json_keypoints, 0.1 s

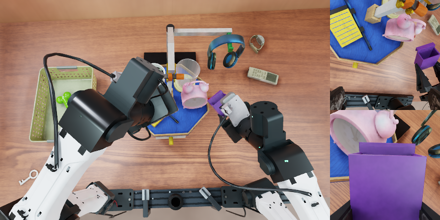R 251 -156 210, 68 30 -67, 58 -78 24, 51. L 220 50 347, 33 -36 -87, 30 -84 46, 80. Camera 33 31 895, 32 0 -95, -2 -100 -1
{"right": {"points": [168.8, -191.9, 289.8, 230.0, -128.2, 201.0, 271.3, -183.8, 218.4]}, "left": {"points": [179.7, 92.7, 451.4, 234.4, 7.7, 369.5, 204.7, 91.8, 323.8]}}

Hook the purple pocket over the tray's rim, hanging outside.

{"right": {"points": [150.1, -167.3, 290.2, 235.4, -121.7, 217.5, 251.1, -145.9, 227.0]}, "left": {"points": [182.6, 124.4, 443.9, 225.8, 27.8, 368.4, 192.3, 105.7, 315.6]}}
